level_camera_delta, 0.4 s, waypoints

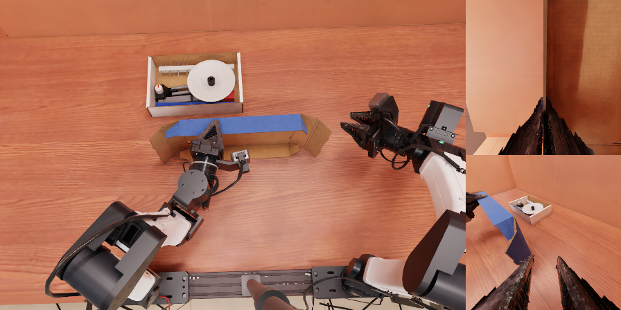R 270 715 329, -70 41 59, 66 6 75, 32. L -52 706 314, 19 1 98, 0 100 -1, 3. Camera 885, -1 95 33, 100 1 0

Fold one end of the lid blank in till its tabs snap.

R492526502510493504501 L499514499496500501497
